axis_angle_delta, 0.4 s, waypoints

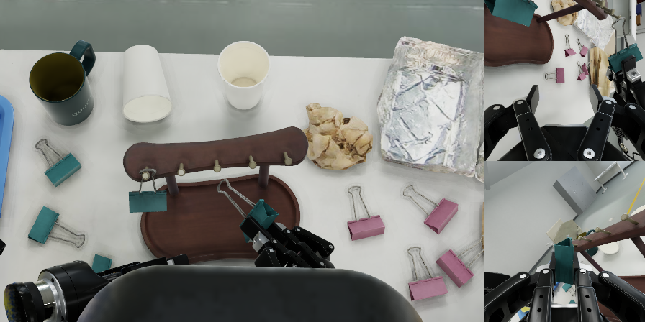R 311 -25 222, 69 72 3, 55 -49 -67, 21. L 267 83 173, 38 -76 -53, -2 -58 82, 67. Camera 48 -13 1149, 35 1 -94, 2 -100 0

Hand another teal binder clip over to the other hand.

right position: 1.4 1.3 1.8; rotation: 0.82 0.54 -0.21 8.8; gripper: 0.0
left position: 0.5 2.4 -1.4; rotation: 0.49 -0.32 -0.81 17.8; gripper: 6.8
